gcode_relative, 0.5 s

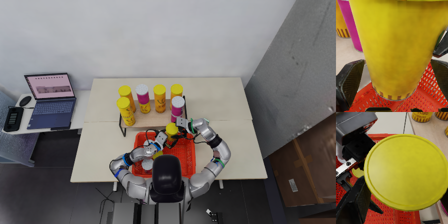R 297 -33 240, 7 82 -57, 100 -7 1, 67. L 293 -28 191, 66 -71 -24, -73 -68 -1, 81. Camera -129 11 1174, 50 -2 -86, -3 -100 1

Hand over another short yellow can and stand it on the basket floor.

T1 G91 G1 X-5.8 Y-10.2 Z-11.2 A-0.1 B0.1 C0.3 S54.3
T2 G91 G1 X-17.9 Y48.8 Z13.0 A-1.4 B-1.4 C2.7 S81.8
